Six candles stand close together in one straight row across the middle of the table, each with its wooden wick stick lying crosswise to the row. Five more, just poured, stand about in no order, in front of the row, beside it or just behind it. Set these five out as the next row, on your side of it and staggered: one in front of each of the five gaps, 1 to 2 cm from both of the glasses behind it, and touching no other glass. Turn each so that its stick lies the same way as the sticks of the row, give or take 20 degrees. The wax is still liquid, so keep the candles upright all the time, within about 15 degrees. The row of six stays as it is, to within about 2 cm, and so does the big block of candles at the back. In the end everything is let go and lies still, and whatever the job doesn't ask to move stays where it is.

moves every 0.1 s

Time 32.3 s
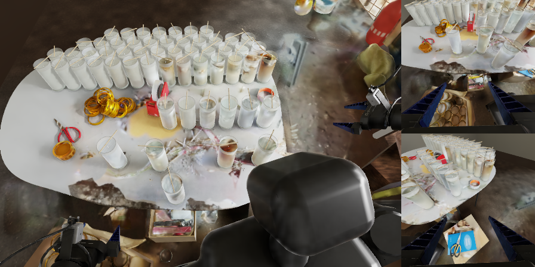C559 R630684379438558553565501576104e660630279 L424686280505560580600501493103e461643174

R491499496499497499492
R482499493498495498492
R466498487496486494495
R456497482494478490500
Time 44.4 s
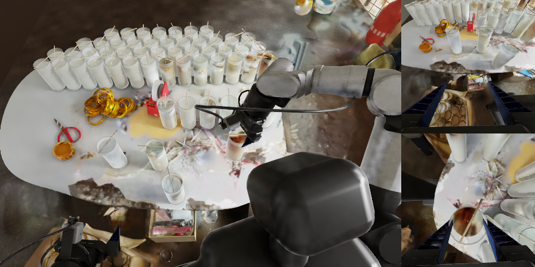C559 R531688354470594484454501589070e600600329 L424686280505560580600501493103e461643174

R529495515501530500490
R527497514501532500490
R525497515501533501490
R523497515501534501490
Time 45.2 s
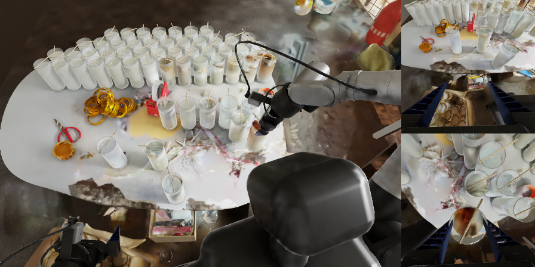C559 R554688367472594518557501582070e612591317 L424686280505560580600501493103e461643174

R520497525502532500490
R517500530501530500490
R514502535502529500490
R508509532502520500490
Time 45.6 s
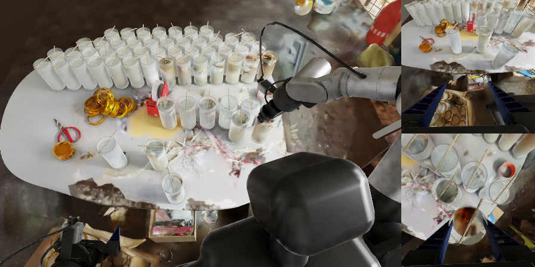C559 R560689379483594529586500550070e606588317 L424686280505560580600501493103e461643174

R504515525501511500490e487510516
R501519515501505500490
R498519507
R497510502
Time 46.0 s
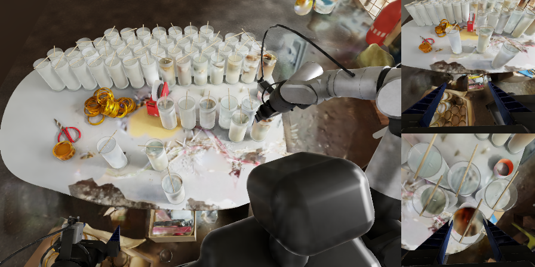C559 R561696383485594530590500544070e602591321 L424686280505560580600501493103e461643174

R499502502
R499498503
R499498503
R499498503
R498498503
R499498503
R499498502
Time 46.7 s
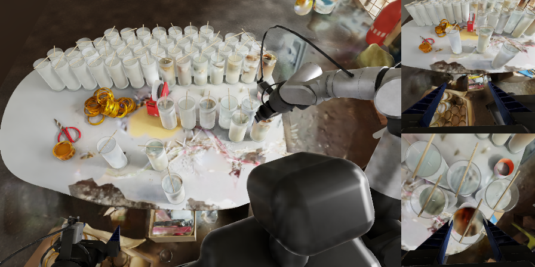C559 R561697383485594530590500544070e601592322 L424686280505560580600501493103e461643174

hold
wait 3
R498506504
R496513508
R497513504
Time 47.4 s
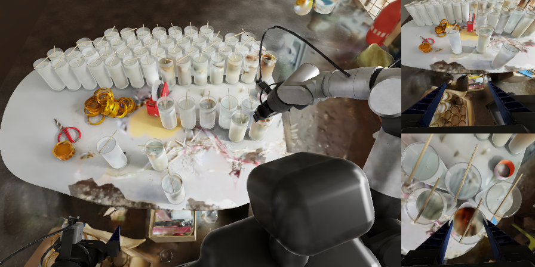C559 R560700386485594531590500544070e600593323 L424686280505560580600501493103e461643174

R498508500
R499504499
R499502499
hold
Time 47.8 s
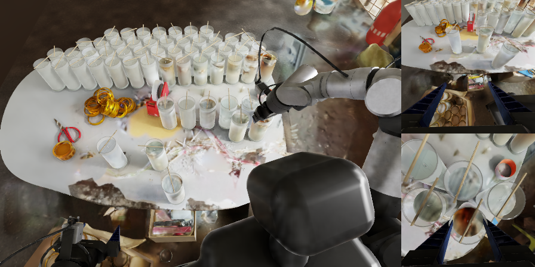C559 R560701386485594531590500544070e599594324 L424686280505560580600501493103e461643174

Re504503502
Re504503502
R500501498
hold
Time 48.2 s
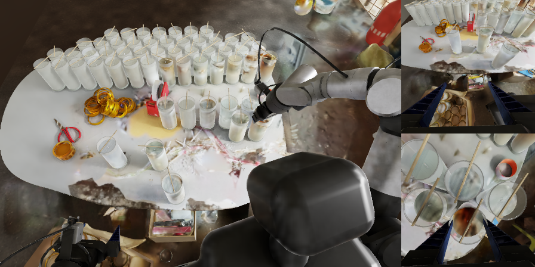C559 R560701386485594531590500544070e600594324 L424686280505560580600501493103e461643174

hold
hold
hold
hold
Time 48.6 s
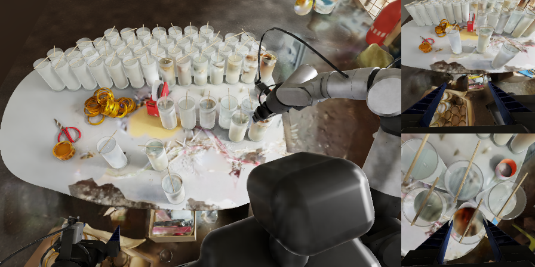C559 R560701386485594531590500544070e600594324 L424686280505560580600501493103e461643174

hold
R500500500500500500514 L498499510499500500491
R500500500500500500512 L496498519499501500491
R500491500500500500508 L492497538497503500495
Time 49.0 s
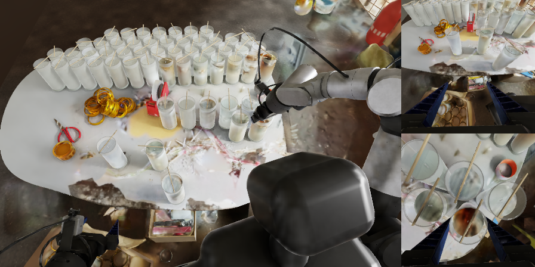C559 R560700386485594531590500544080e601594324 L422685286506562579600500492095e454640178

R501482500 L488497553495504500500
R499461500 L488496560494507502500
R500446500502499501500 L486497560493507502500
R504443501506498503516 L485497561492507502500
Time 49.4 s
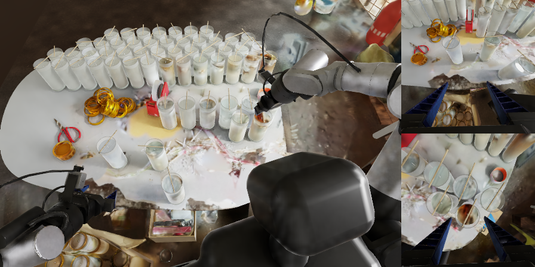C559 R560683386483593533589500545084e607590318 L418684311512569571598501483095e432629201

R512449497507498504516 L485497561491508501500
R529465492507497504509 L485498561491507502500
R540477490508496504500 L482498561492506503500
R550494485509496505500 L483499559493505502500
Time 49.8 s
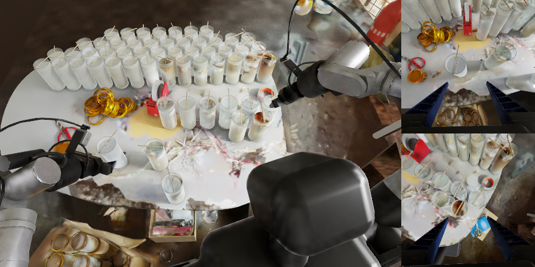C559 R574669384476587544587499549096e626590305 L413683337518578560596500471095e424619234

R549498486509498505500 L482501557494503502500
R530507486505498505500e551538478 L487502531497501501500
R522506489505496504500e526516474 L490501518499500501500
R525506490504497504500 L494501508
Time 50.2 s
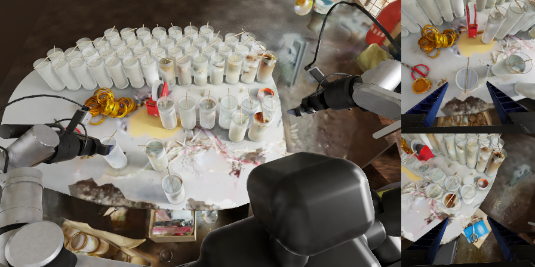C559 R587670379468580551584500554096e645601293 L409684350519580556595500468095e426618255

R541504490507499504500 L498500514
R532504491505499503500 L496501509
R539506489504500503500 L499501504
R548506487506498504500
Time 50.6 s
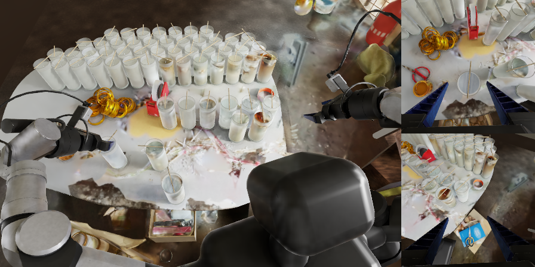C559 R602671375462573556582499557096e648600278 L408684353518580556595500468095e427619259

R545506489504501504500
R530504493502502503500
R514502496
R505501498
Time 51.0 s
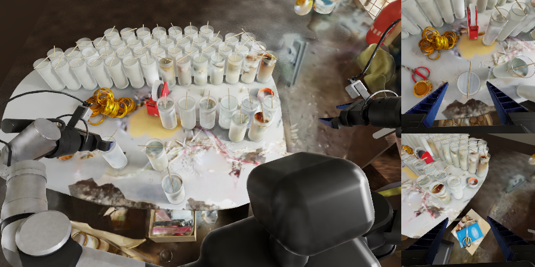C559 R612673373460570559583500556096e650604270 L408684353519581556595500468095e427619258

R501501498
R501501498 Le498505500
R501501499 Le498505500
R501501499
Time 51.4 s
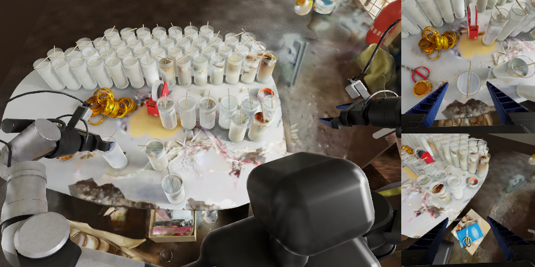C559 R612673373460570559583500556096e650604270 L408684353519581556595500468095e426620258

hold
hold
hold
hold
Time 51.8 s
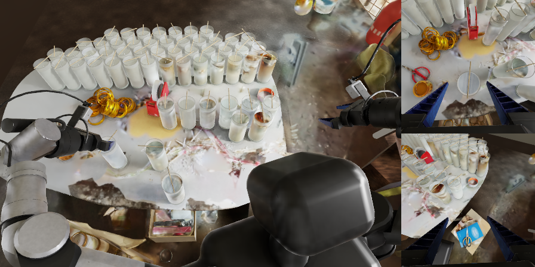C559 R612673373460570559583500556096e650604270 L408684353519580556595500468095e426620258

hold
hold
hold
L502507501
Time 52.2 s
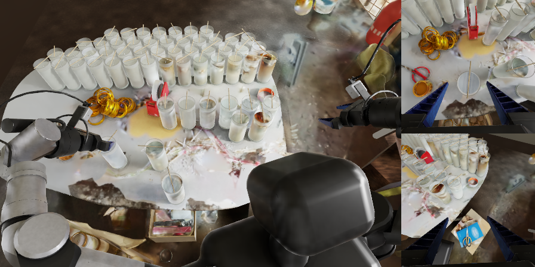C559 R612673373460570559583500556096e650604270 L408684353519581556595500468095e426620258

L503515502
L503528501
L503537501
L503533500
